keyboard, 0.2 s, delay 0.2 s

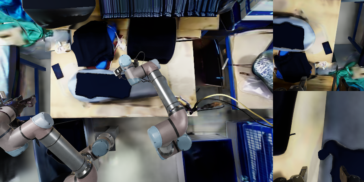R -68 1381 266, 0 100 0, 4 0 -100, 61. L -583 966 40, -3 88 47, -100 -1 -5, 62. Camera 1543, 0 100 7, 100 0 0

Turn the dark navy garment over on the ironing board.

L> x1
